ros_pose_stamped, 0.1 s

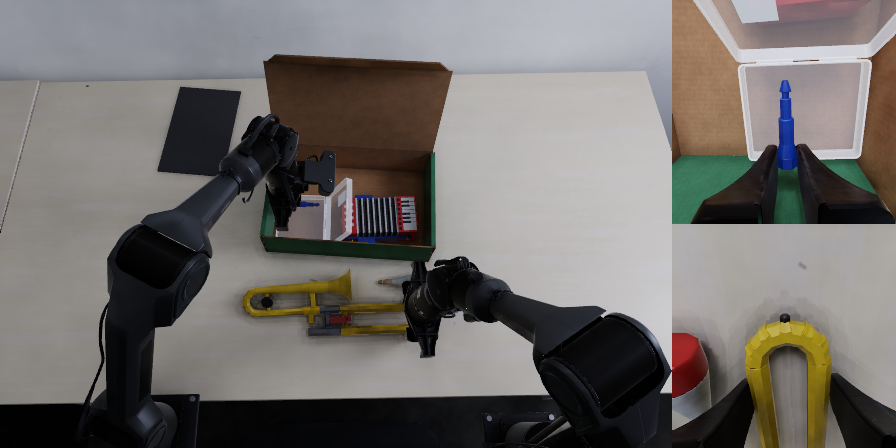R 209 -121 15, -1 15 -99, -100 -8 0, 55. L 404 113 69, 2 -3 -100, -100 -2 -2, 14. Camera 9 -2 911, 39 3 -92, 5 -100 -1
right_pose: {position: {x: 0.2085, y: -0.1212, z: 0.0150}, orientation: {x: -0.734, y: 0.675, z: 0.057, w: 0.052}}
right_gripper: {position: 0.0550}
left_pose: {position: {x: 0.4044, y: 0.1128, z: 0.0692}, orientation: {x: 0.714, y: -0.700, z: 0.016, w: 0.003}}
left_gripper: {position: 0.0139}

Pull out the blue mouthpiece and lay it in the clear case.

right_pose: {position: {x: 0.2087, y: -0.1211, z: 0.0151}, orientation: {x: -0.734, y: 0.675, z: 0.057, w: 0.052}}
right_gripper: {position: 0.0144}
left_pose: {position: {x: 0.4115, y: 0.1131, z: 0.0539}, orientation: {x: 0.712, y: -0.703, z: 0.011, w: -0.004}}
left_gripper: {position: 0.0081}
